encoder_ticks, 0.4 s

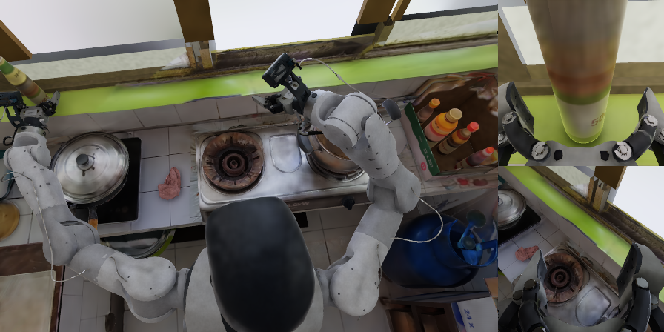R joints 6 -57 46 -96 -7 10 75, 475 -39 555, 63 69 -34, 76 -65 9, 84. L joints 38 -27 -57 -39 26 -26 -4, 615 709 350, 99 12 0, 12 -99 0, 125. Camera -8 -5 1207, 38 1 -93, -1 -100 -2
2120,1394,2568,957,1974,2166,2907,84,2476,1737,1396,1607,2341,1748,2005,125

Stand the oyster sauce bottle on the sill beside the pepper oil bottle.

2120,1394,2568,957,1974,2166,2907,85,2453,1774,1428,1572,2311,1742,1983,126
